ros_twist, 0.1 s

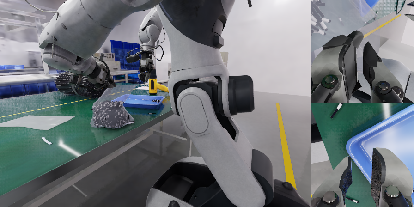R 229 22 173, -6 23 -97, 98 -18 -10, 18. L 222 258 182, 24 -83 -50, 13 -49 86, 0. Camera -302 691 273, 55 -79 -26, -82 -57 0

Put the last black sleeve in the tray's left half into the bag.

right_twist: {linear: {x: 0.024, y: -0.119, z: -0.080}, angular: {x: -0.20, y: -0.13, z: 0.20}}
right_gripper: {position: 0.019}
left_twist: {linear: {x: 0.000, y: 0.000, z: 0.000}, angular: {x: 0.00, y: 0.00, z: 0.00}}
left_gripper: {position: 0.000}
